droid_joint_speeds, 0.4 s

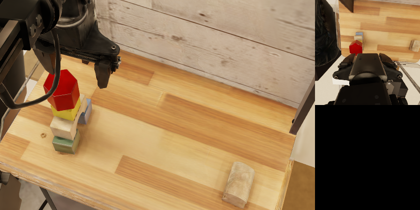R joints 14 -6 25 2 70 9, 253 72 182, 0 1 -100, 7 -100 -1, 55. Camera -3 -122 640, 46 18 -87, 36 -93 0

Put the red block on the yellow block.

done
